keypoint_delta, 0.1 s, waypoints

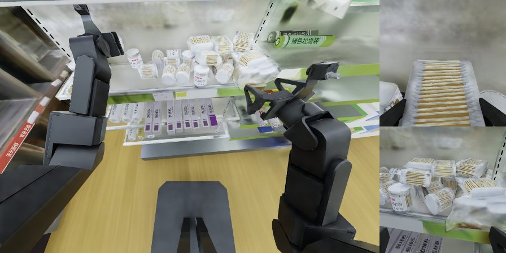R 207 220 260, -29 8 95, 96 0 29, 99. L -321 224 504, -23 33 92, 97 0 24, 70. Base. Camera 343, 0 87 50, 100 0 0

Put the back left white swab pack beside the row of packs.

R499499499502502502503503500 L496503501462499491541499511 B500500500
